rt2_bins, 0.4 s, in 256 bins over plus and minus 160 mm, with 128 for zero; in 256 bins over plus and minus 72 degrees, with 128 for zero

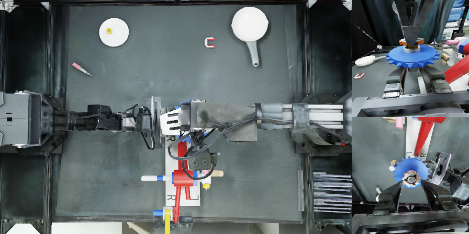R 12 -39 182, 0 -1 -100, -11 99 -1, 50. L 7 -35 105, 0 -100 0, -100 0 0, 28. Camera -21 -3 832, 6 1 -100, 0 -100 -1

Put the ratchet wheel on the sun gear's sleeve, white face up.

0 128 128 125 128 128 128 61 128 128 128 128 128 128 255
